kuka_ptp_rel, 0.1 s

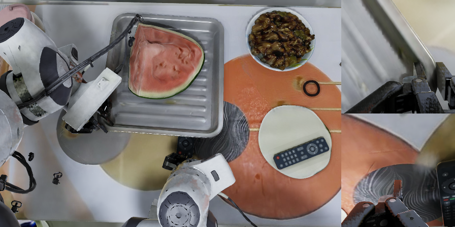R joints -40 -34 111 -168 76 174 18, 295 -81 59, 41 -15 -90, 36 93 1, 58. L joints -6 4 0 -144 -31 130 -35, 380 133 102, -28 -37 -89, -78 62 -2, 18. Camera 113 -14 1100, 28 -1 -96, -2 -100 0

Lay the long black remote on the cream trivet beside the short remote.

R: PTP_REL {A1 -2.40, A2 1.77, A3 2.25, A4 0.83, A5 2.43, A6 2.61, A7 -4.77}
R: GRIP(58.7)
L: GRIP(0.3)
